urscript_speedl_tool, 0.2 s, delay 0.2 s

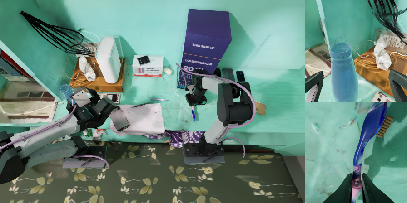R 246 838 428, -3 100 -1, 96 3 26, 12. L -340 648 376, -65 10 75, 75 0 66, 89. Camera 875, 1 88 47, 100 -1 0

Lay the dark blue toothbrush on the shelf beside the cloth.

speedl(in_tool([-0.002, -0.001, 0.022, -0.02, -0.01, -0.01]), a=5) # right
rq_move(255) # right
speedl(in_tool([0.000, 0.000, 0.000, 0.00, 0.00, 0.00]), a=5) # left
rq_move(1) # left
